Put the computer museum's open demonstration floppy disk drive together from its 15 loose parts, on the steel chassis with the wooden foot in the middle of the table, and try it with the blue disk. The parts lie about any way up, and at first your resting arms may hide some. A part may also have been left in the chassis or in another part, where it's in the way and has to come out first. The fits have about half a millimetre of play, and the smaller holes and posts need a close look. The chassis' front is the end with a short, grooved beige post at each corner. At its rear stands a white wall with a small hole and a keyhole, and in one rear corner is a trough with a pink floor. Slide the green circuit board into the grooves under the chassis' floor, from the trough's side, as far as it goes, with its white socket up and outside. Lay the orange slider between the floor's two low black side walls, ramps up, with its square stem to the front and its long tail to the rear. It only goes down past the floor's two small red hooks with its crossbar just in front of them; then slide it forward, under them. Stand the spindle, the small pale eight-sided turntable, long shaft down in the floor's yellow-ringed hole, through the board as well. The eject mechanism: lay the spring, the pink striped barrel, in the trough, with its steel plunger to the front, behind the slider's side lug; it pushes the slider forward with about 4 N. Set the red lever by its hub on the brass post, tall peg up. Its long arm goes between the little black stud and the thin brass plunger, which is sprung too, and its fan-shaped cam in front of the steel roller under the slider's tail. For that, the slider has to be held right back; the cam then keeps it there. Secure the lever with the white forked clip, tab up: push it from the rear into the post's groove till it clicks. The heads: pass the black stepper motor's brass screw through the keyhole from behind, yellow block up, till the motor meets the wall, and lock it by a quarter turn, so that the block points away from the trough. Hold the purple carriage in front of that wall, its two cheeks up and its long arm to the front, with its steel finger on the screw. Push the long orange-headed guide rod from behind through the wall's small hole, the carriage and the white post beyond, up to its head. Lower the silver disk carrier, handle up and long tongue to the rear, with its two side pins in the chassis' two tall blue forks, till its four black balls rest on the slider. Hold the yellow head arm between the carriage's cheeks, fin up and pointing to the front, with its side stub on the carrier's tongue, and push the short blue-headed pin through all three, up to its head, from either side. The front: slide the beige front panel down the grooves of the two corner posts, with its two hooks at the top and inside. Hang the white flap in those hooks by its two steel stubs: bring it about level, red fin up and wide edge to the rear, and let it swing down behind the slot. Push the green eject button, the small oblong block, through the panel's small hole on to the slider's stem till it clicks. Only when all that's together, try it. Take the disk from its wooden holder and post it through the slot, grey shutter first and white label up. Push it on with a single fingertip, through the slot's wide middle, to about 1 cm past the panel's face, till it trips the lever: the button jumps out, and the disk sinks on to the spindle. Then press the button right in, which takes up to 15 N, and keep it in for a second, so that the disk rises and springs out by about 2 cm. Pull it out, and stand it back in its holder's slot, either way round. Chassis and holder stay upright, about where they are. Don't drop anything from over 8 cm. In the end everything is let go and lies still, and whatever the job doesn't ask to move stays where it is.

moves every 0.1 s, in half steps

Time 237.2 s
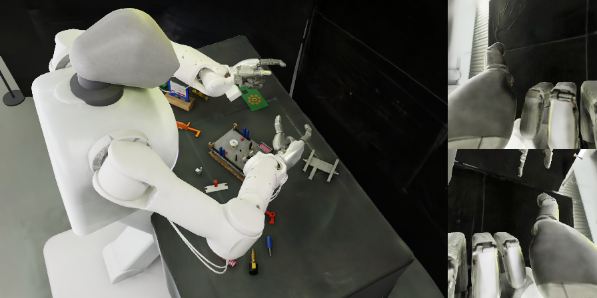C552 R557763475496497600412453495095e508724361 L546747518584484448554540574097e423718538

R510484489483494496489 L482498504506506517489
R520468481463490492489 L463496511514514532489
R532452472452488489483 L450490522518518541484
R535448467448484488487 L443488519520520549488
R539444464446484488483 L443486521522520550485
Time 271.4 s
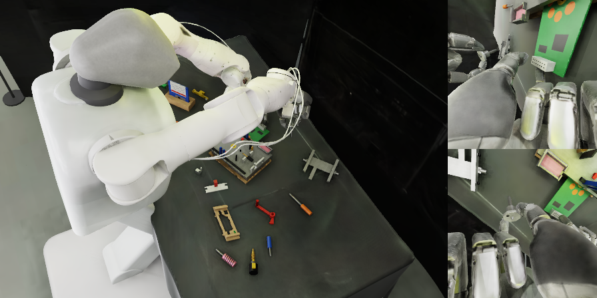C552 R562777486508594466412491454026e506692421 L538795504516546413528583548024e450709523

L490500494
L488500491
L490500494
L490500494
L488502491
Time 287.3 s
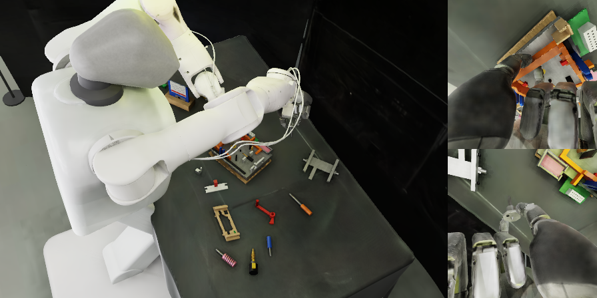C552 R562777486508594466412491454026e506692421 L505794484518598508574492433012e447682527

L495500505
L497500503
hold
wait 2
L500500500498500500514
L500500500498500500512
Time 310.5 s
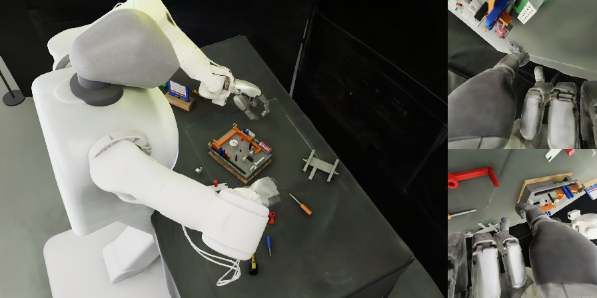C552 R530784423500587549401505491023e505685343 L535784502540579453576501565020e438699535

R490546457505508503500e479546462
R495526477
R499506494
hold
hold
R502522508500502500500
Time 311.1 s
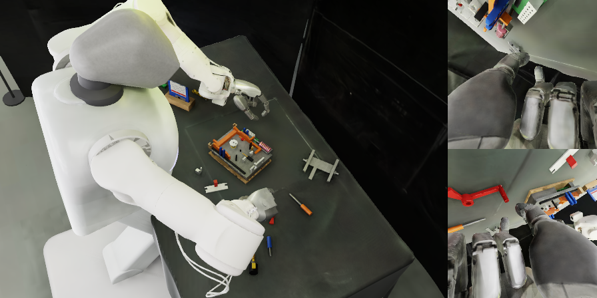C552 R529789420501586550400505494023e503691339 L535784502540579453576501565020e438699535

R504544518
R502542516498502500496
R501532512e503536505
R500524508e494536491
R499522502
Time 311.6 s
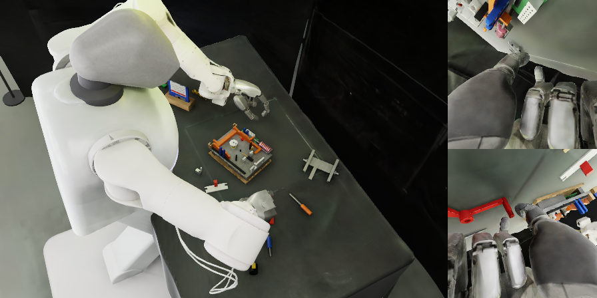C552 R530798423502587550400505495022e507698344 L535784502540579453576501565020e438699535

R500512502500500500493
R500502500500502500493
R500500500500502500493e487514480
R500500500500500500495e484518477
R501504496500500500491
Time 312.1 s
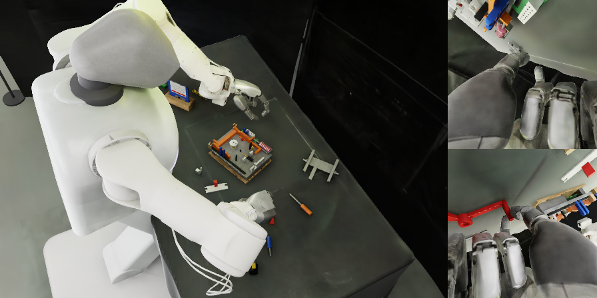C552 R530799423502586550400505495007e505701342 L535784502540579453576501565020e438699535

R501502498500500500493
hold
hold
R500480500
R500458500
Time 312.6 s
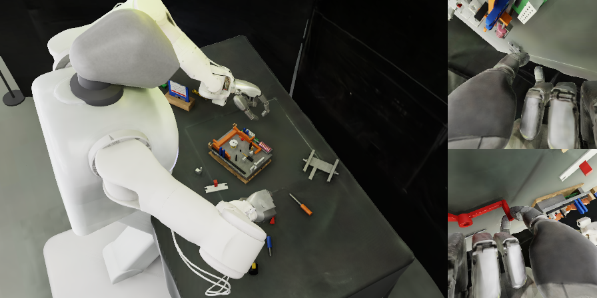C552 R530798423501587550400504495006e505700341 L535784502540579453576501565020e438699535

R502452501e467490456
R502454500e465496457
R501474498
R504492499
hold
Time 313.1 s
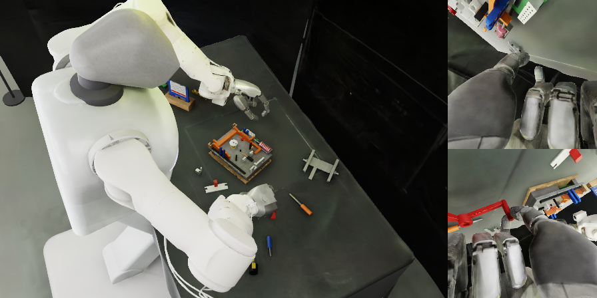C552 R530789423502587550400504496006e499698334 L535784502540579453576501565020e438699535

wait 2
R496472517500496498496
R489444531500492500496
R482438554502478500496
R474442574502464500496
R467462586500452500496
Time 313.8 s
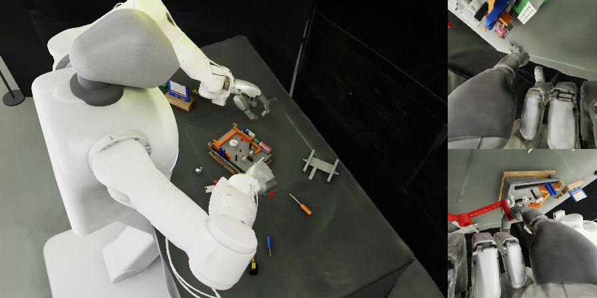C552 R524776437491586549404504474006e501694336 L535784502540579453576501565020e438699535

R464482593500444500496
R465488595500442500496
R462488593500440500496
R464500591502446500496
R463514589502454501496
